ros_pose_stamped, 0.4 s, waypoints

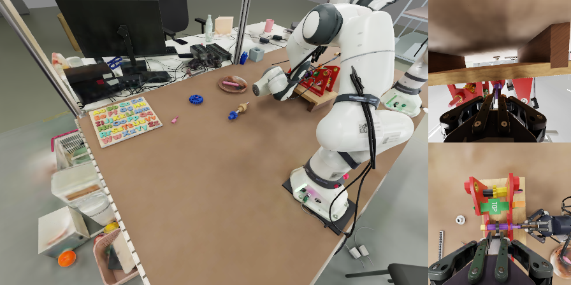R 445 -93 220, -7 -2 -100, 14 99 -3, 25. L 456 -6 126, -13 -99 -1, 99 -13 9, 9. Camera 4 1086 669, 47 -45 -76, -62 -78 7
right_pose: {position: {x: 0.4454, y: -0.0934, z: 0.2197}, orientation: {x: -0.069, y: -0.997, z: 0.014, w: 0.033}}
right_gripper: {position: 0.0252}
left_pose: {position: {x: 0.4564, y: -0.0061, z: 0.1256}, orientation: {x: 0.554, y: 0.446, z: -0.506, w: 0.488}}
left_gripper: {position: 0.0088}

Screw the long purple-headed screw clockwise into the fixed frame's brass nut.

right_pose: {position: {x: 0.4453, y: -0.0932, z: 0.2198}, orientation: {x: -0.068, y: -0.997, z: 0.014, w: 0.033}}
right_gripper: {position: 0.0246}
left_pose: {position: {x: 0.4577, y: -0.0095, z: 0.1224}, orientation: {x: 0.585, y: 0.403, z: -0.464, w: 0.529}}
left_gripper: {position: 0.0005}
